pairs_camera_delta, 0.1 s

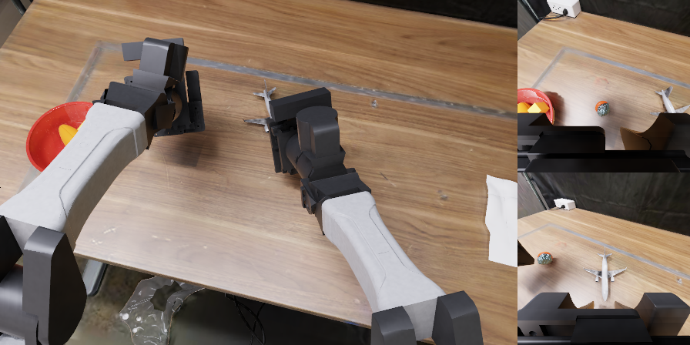R 56 -47 824, -25 -48 84, 95 -26 13, 40. L -155 -84 803, -8 -21 97, 99 -12 6, 68. Camera 751, 0 -46 -89

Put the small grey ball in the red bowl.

R: position x=+8 y=-6 z=-61 rotation rx=+1.3 ry=-1.1 rz=+0.0 grip=+1 | L: position x=-4 y=-10 z=+35 rotation rx=+0.1 ry=+0.1 rz=+0.0 grip=-1
